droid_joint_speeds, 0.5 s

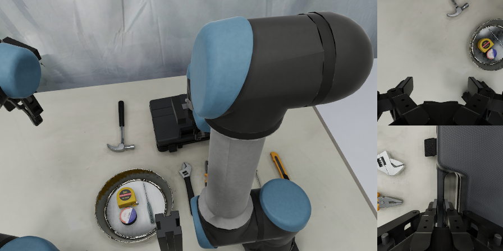R joints -185 -84 141 -146 -90 -96, 366 -176 61, -1 1 -100, 100 1 -1, 9. L joints -205 -116 116 -88 -90 18, 328 272 336, -3 1 -100, -68 -73 1, 85. Camera -200 -3 883, 59 -15 -80, -23 -97 1

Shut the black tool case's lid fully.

[0.00, -0.08, -0.03, 0.11, 0.00, 0.00, 0.69, 0.00, 0.00, 0.00, 0.00, 0.00, 0.00, 0.00]
